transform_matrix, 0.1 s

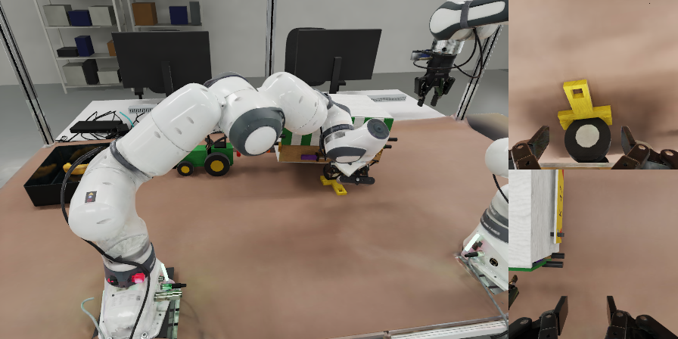R 399 -473 364, 0 0 -100, 3 -100 0, 46. L 367 -178 93, 55 -4 -83, 13 99 4, 82. Camera -546 287 723, 84 -11 -53, -13 -99 1
right matrix: 1.000 0.026 -0.004 0.399 0.026 -1.000 0.003 -0.473 -0.004 -0.003 -1.000 0.364; gripper: 0.046
left matrix: -0.822 0.133 0.554 0.367 0.133 0.990 -0.040 -0.178 -0.554 0.041 -0.832 0.093; gripper: 0.082

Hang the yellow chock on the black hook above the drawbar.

right matrix: 1.000 0.028 -0.004 0.399 0.028 -1.000 0.003 -0.472 -0.004 -0.003 -1.000 0.364
left matrix: -0.867 0.044 0.497 0.359 0.028 0.999 -0.039 -0.194 -0.498 -0.020 -0.867 0.082; gripper: 0.084
